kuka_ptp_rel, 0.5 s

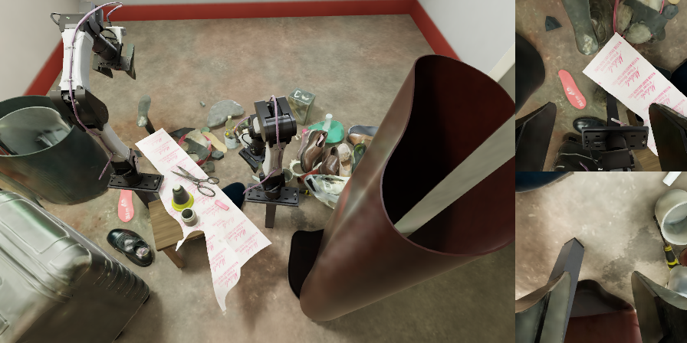R joints 21 88 27 -23 -9 -31, 162 -207 261, 4 19 -98, 80 -59 -8, 55. L joints 10 86 110 -86 6 9, 281 320 614, 47 -1 -88, -1 -100 1, 87. Camera -515 -279 1264, 54 6 -84, 11 -99 0

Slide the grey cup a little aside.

R: PTP_REL {A1 -28.31, A2 23.03, A3 5.49, A4 17.39, A5 -2.92, A6 -15.02}
R: GRIP(51.0)
